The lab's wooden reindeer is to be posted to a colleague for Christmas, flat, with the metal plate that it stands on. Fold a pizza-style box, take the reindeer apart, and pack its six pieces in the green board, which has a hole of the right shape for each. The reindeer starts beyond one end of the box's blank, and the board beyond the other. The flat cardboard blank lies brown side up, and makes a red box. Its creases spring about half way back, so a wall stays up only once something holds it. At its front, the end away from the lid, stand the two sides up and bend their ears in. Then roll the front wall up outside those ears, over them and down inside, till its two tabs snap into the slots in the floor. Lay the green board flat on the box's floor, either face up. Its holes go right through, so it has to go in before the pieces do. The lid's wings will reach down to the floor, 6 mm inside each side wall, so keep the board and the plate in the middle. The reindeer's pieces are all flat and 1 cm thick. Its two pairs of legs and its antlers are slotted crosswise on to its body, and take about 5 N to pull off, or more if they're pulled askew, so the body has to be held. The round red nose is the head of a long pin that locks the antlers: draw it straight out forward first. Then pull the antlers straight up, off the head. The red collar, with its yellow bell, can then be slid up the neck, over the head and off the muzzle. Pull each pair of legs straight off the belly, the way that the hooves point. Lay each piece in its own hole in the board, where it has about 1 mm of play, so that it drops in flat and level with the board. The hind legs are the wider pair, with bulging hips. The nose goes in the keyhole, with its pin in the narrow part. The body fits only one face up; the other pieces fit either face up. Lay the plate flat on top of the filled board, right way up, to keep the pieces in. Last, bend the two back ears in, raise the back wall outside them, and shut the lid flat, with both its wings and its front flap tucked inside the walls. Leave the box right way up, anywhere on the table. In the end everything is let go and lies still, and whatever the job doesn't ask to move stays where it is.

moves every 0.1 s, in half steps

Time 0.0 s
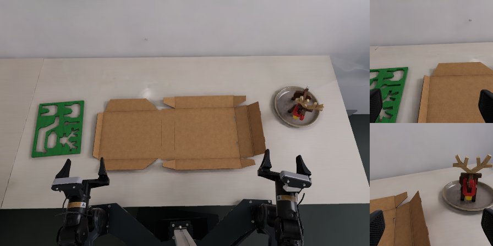C568 R587691302515518597598508483100 L423694297490523597599508508100

R498512520484498501493 L496492509484500499491
R497524540467494500493 L495486517468498496491
R494526556459492501490 L492480531456498494486
R493518564460490499493 L491480539453498492490
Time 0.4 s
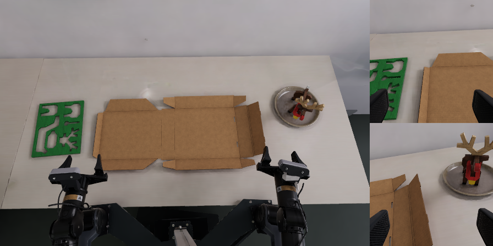C568 R587697308513538592598507484088 L423692300491539591599508506085

R492516566460488499490 L487488550451500489486
R492518568458488497493 L484496558451500489490
R492522566458488497489 L484508566453504488486
R493528564456488498492 L483514572454504484490
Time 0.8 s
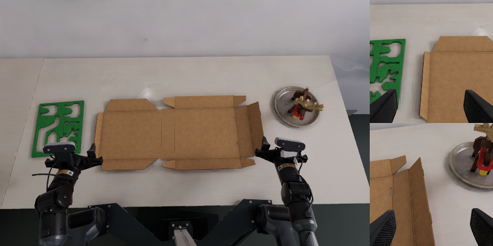C568 R586700318508559580599503488075 L420691309493563577600504505066

R491530559453490500490 L480526576456504482486
R490530555455490500493 L478532577458504482490
R493524541465492500500 L484530558468504486495
R493524537467492500493 L484536554472504485490
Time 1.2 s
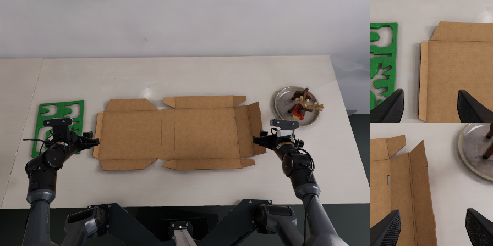C568 R585705326504577564600501492065 L416696321501580561600497503052

R493526537465490500493 L482544556471504483490
R493520537469492501500 L482544556473504483495
R493522537469492501493 L480550553475504481490
R492522535467492500493 L481558551475504481490
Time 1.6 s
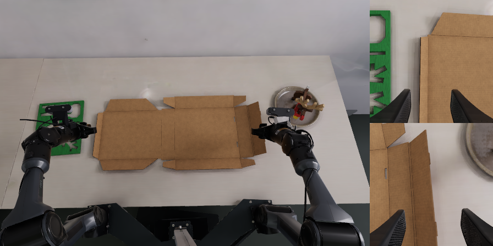C568 R585709332502587550600500495055 L412704330509588548599489502038

R492522535469492501500 L481562549475504481494
R493516525478492500500 L488546534482502485500
R495514519480494498493 L491540527486502487491
R495512517482494499493 L494536521488502488491
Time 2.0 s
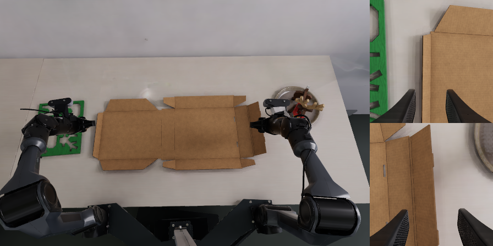C568 R584711336501592538600500498048 L410712336516591538598482503029

R495512517484494501500 L494536521488502488495
R497512516486496500500 L497532518490502488500
R498510514488496500500 L498526514492502490500
R498508512490496500500 L498520512493502493500
